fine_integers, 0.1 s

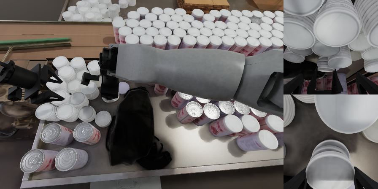R 536 35 45, 1 22 -98, 100 -4 0, 64. L 510 202 125, 12 -46 -88, 97 25 0, 76. Camera 259 -60 550, 45 -9 -89, -8 -100 6
53614,3517,4533,-21489,-20605,-2334,6353,51040,20242,12468,16671,21521,-4158,7615

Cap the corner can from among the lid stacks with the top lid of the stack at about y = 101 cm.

53744,3539,4542,-21607,-20671,-2180,5979,51035,20251,12478,16667,21540,-4148,7677
